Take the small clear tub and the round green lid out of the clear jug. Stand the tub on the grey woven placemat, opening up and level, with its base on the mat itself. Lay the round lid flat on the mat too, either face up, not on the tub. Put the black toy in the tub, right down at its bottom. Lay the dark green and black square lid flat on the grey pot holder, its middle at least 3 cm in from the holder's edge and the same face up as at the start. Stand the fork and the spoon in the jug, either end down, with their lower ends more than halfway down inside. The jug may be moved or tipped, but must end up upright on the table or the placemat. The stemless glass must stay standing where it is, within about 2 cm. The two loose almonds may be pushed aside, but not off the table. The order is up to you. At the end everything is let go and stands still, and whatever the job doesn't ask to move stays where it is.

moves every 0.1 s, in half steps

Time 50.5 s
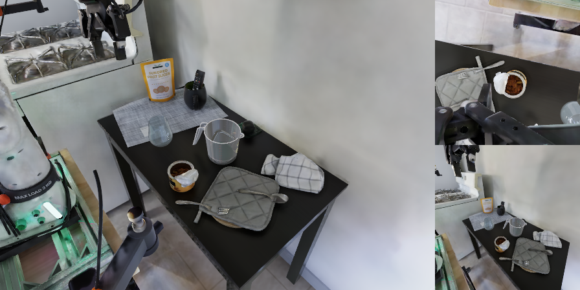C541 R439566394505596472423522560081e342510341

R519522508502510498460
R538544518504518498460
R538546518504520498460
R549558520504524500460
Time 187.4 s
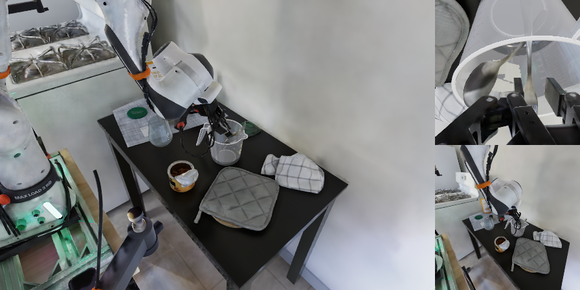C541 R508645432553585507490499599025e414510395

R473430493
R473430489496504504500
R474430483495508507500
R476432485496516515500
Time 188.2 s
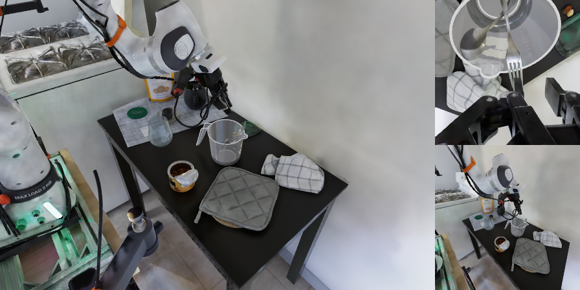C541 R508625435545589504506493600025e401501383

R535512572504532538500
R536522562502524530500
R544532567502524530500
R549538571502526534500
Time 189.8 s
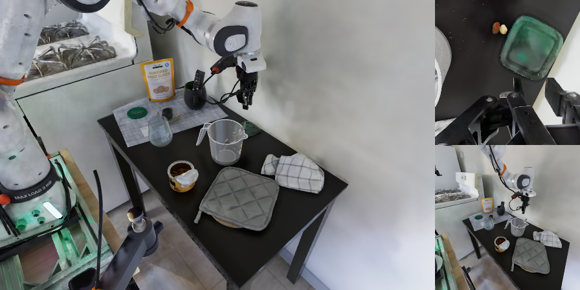C541 R527642464507600501549495587025e428528407

R501608528505504507500
R501590526505504507500
R501598524505502505500
R501594524505502505500
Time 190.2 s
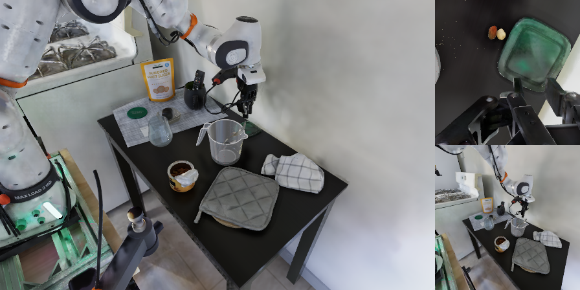C541 R527653465507600502549495587025e431533410

R499584524505502505500
R497582523503502508500
R497576523503502508500
R497568523505504507500
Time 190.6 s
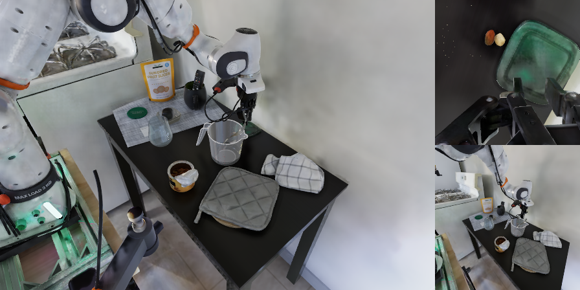C541 R528662466507600501549496587025e434538412

R498562520505504505500
R496556519505504505500
R494550519505504505500
R494546517505504507500
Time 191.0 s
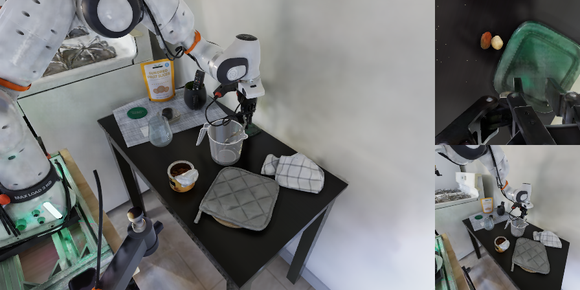C541 R528666466507600501549495587025e435541413

R492542517505504507500
R492542517505504507500
R492542515505502507500
R492542515505502505500
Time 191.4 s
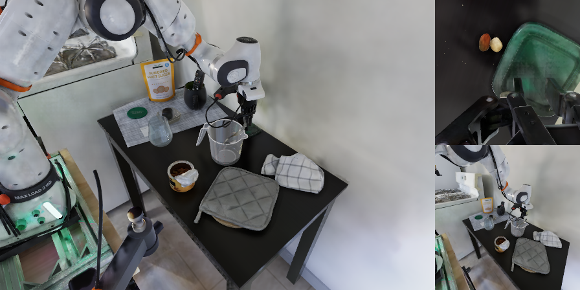C541 R528668466507600501549495587025e436543413

R492542515505502505500
R492538515505502505500
R490534515505502507500
R490530515505502507500
